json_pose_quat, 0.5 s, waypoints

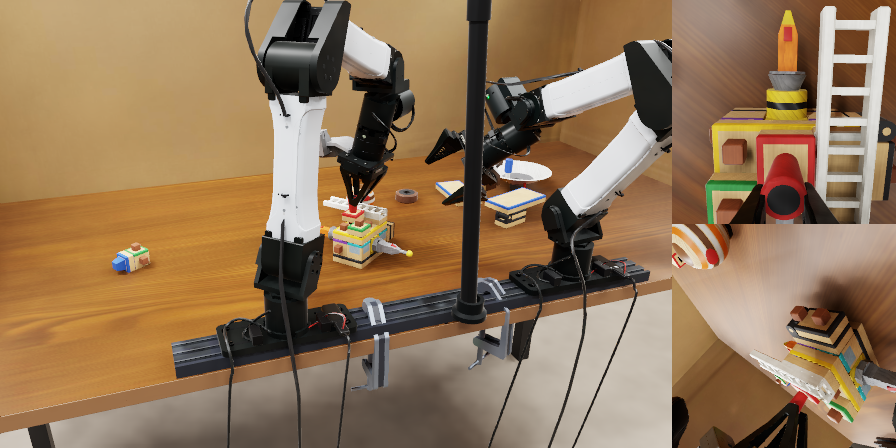R 238 -120 134, 44 66 -60, -81 0 -59, 96. L 238 51 119, 18 16 -97, 63 -78 -1, 18. Camera -722 420 517, 87 -30 -40, -33 -95 -1
{"right": {"position": [0.238, -0.120, 0.134], "rotation": [0.443, -0.708, 0.549, 0.032], "gripper": 0.096}, "left": {"position": [0.238, 0.051, 0.119], "rotation": [0.044, -0.937, -0.330, -0.109], "gripper": 0.018}}

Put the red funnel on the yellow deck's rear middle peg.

{"right": {"rotation": [0.444, -0.707, 0.549, 0.032]}, "left": {"position": [0.237, 0.050, 0.115], "rotation": [0.046, -0.939, -0.321, -0.111], "gripper": 0.000}}
